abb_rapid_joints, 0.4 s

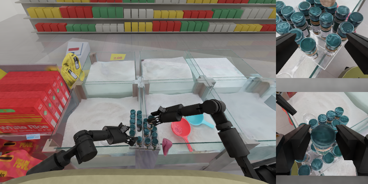R joints -68 80 74 -91 47 76 -43, 568 -85 248, 34 62 -71, 88 -48 -1, 39. L joints -94 -90 145 -99 -2 55 -2, 506 26 168, 42 -57 -70, -81 -59 0, 71. Torso joints 340. Base. Camera 117 2 901, 71 -1 -70, 0 -100 1
T_ROB_R: MoveAbsJ [-68.0,79.6,74.2,-90.8,46.7,76.3,-42.8], vmax, fine, tool0;
T_ROB_R: g_MoveTo 39.0;
T_ROB_L: MoveAbsJ [-93.7,-89.7,145.0,-98.8,-1.8,55.5,-1.8], vmax, fine, tool0;
T_ROB_L: g_MoveTo 71.2;
Set_torso [340.0];
Set_base [0.0,0.0,0.0];

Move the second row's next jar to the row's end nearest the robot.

T_ROB_R: MoveAbsJ [-66.6,87.3,70.2,-84.7,39.4,71.7,-41.1], vmax, fine, tool0;
T_ROB_R: g_MoveTo 33.3;
T_ROB_L: MoveAbsJ [-91.3,-77.6,140.0,-109.1,-10.3,55.1,1.8], vmax, fine, tool0;
T_ROB_L: g_MoveTo 77.6;
Set_base [0.0,0.0,0.1];
